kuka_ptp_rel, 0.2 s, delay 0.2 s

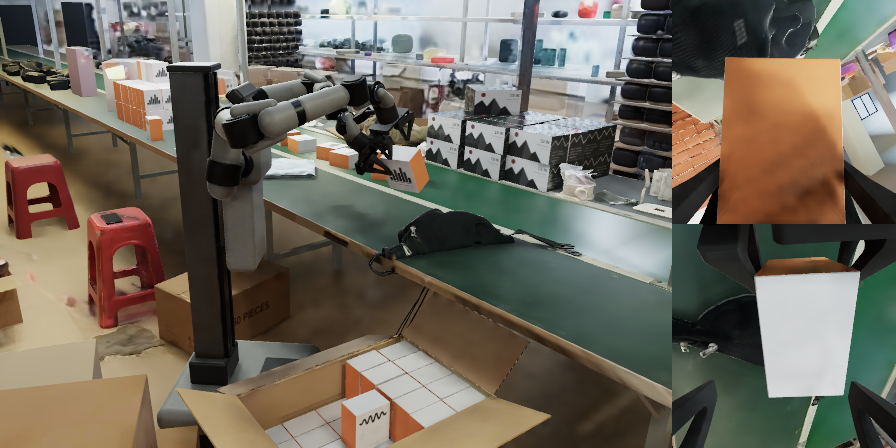R joints -82 66 -45 -107 11 -19 -78, 449 -116 743, 30 35 -89, 52 72 45, 83. L joints -94 46 -71 -128 -81 -34 -49, 442 -47 675, 84 -26 -47, 48 76 45, 62. Camera 455 -1688 1092, -10 93 -34, 99 11 0

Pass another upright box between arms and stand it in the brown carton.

R: PTP_REL {A1 -0.02, A2 -1.07, A3 0.48, A4 0.60, A5 0.04, A6 -0.70, A7 -0.45}
R: GRIP(84.3)
L: PTP_REL {A1 -0.26, A2 -0.10, A3 -0.19, A4 0.09, A5 0.13, A6 0.17, A7 0.01}
L: GRIP(21.3)
